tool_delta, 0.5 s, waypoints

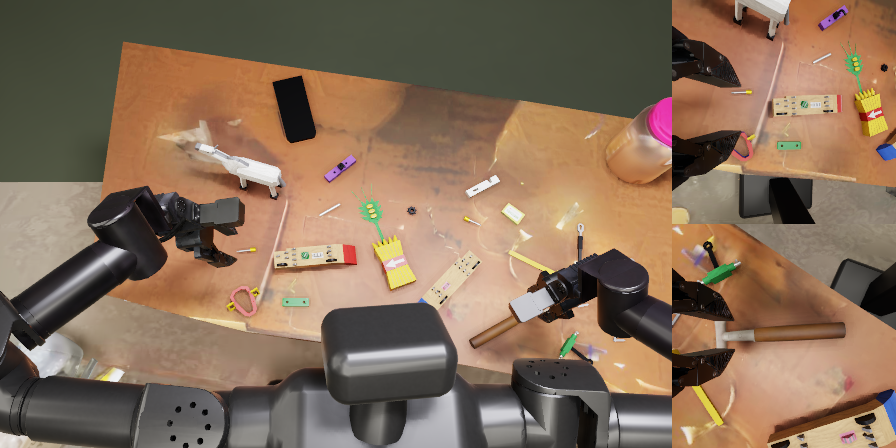R 474 1243 230, 3 100 -2, -42 4 91, 35. L -215 1136 337, 34 94 2, 4 1 -100, 54. Camera 1315, 1 95 32, 100 -1 0

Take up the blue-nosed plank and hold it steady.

R626647486495502460501 L500500500500500500501
